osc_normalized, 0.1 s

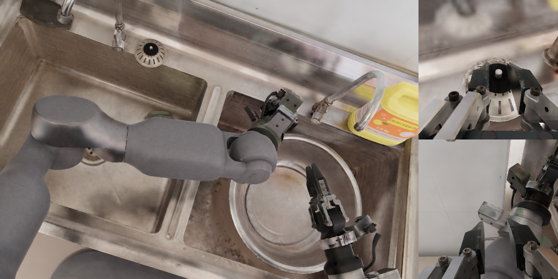R 390 -225 197, 85 52 -1, 5 -9 -99, 27. L 621 -196 29, 82 -29 -49, -33 -94 0, 20. Camera 139 49 863, 34 -9 -94, 29 -94 19

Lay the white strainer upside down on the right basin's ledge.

[0.000, 0.000, 0.000, 0.000, 0.000, 0.000, 0.36, -0.001, 0.000, 0.002, 0.000, 0.000, 0.000, 0.42]
